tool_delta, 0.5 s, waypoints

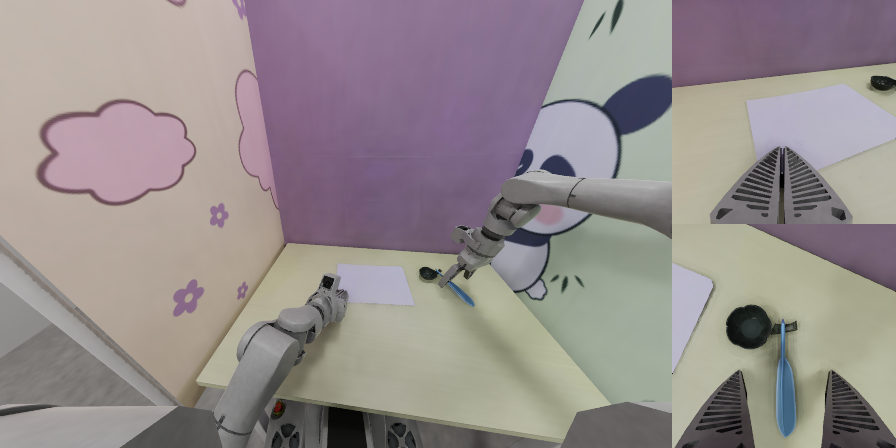R 446 543 508, -6 98 17, 94 0 33, 114. L 25 561 464, 33 57 75, 91 0 -41, 2. Base. Camera 578, 0 50 86, 100 0 0

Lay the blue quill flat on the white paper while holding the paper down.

R494497516501499499460 L500500500500500500501 B500500500
